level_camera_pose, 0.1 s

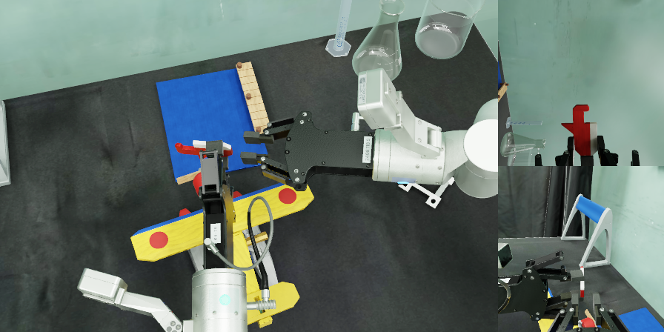R 6 589 389, -98 14 16, 13 -17 98, 19. L -36 598 379, -3 -13 99, -14 -98 -13, 29. Camera 821, 0 85 53, 100 0 0
R501647347402514516513483598019 L491650345497487599486402487029

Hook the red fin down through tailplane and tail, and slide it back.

L492649345496485599481403484000
